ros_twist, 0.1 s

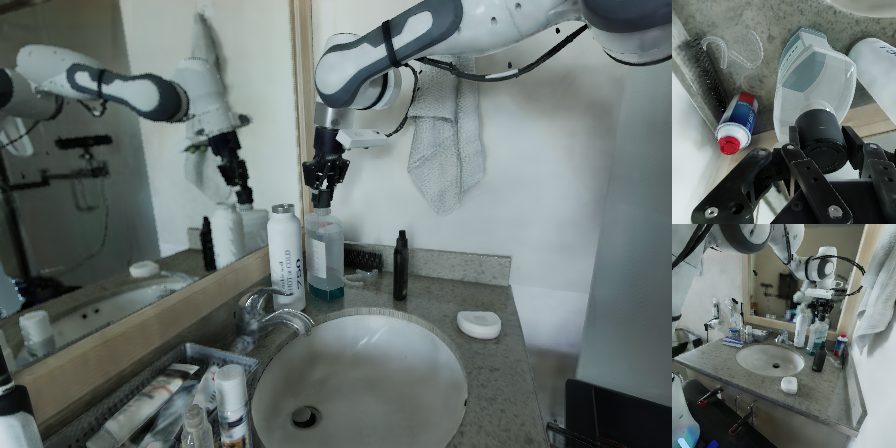R 726 -185 252, 24 -5 -97, 14 99 -2, 43. Camera 262 457 382, 54 -81 -24, -84 -55 -3

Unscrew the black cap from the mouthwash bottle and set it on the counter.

twist: {linear: {x: -0.001, y: -0.008, z: 0.002}, angular: {x: 0.02, y: -0.01, z: 0.47}}
gripper: {position: 0.003}
